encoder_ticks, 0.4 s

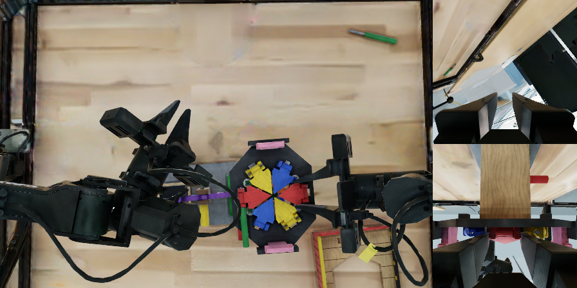R joints 11 58 25 8 7 3, -46 -126 173, -7 90 -43, -100 -7 0, 37. L joints -11 95 71 -35 -65 -18, 88 74 241, 85 -38 -35, 52 64 57, 19. Camera 3 -4 870, 5 3 -100, 0 -100 -3
2176,2707,2332,2134,2122,2079,37,1928,3130,2860,1648,1304,1838,19

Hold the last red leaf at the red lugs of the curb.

2177,2707,2331,2136,2122,2079,53,1928,3130,2860,1648,1304,1838,20
